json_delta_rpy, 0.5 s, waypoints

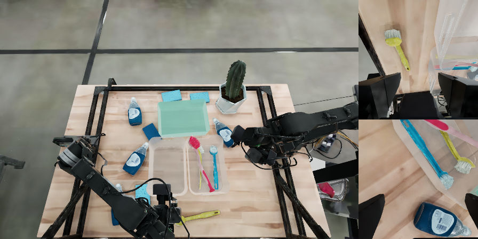R -44 -234 170, -7 34 -94, 54 80 25, 79. L -253 37 141, 15 -50 -85, 99 5 14, 57. Camera -255 13 928, 42 1 -91, 0 -100 -1

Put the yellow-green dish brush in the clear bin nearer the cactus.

{"right": {"position": {"x": 0.2, "y": 0.3, "z": 0.1}, "rotation": {"roll": 0.1, "pitch": 0.0, "yaw": 0.0}}, "left": {"position": {"x": -56.1, "y": 0.6, "z": -75.9}, "rotation": {"roll": 9.1, "pitch": -16.8, "yaw": -32.7}, "grip": 0.74}}
